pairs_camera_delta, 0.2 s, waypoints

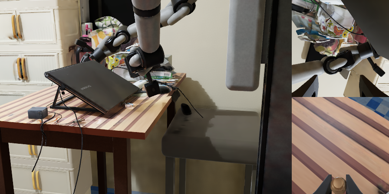R -285 -102 1409, -72 69 -12, -37 -22 90, 13. L -24 -103 1127, -15 4 99, -92 35 -16, 39. Camera 307, -1 -97 -24

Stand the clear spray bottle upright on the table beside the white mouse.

R: position x=-3 y=-2 z=-5 rotation rx=+0.1 ry=-1.2 rz=+0.4 grip=-13 | L: position x=+0 y=+0 z=+0 rotation rx=+0.0 ry=+0.1 rz=-0.1 grip=+1
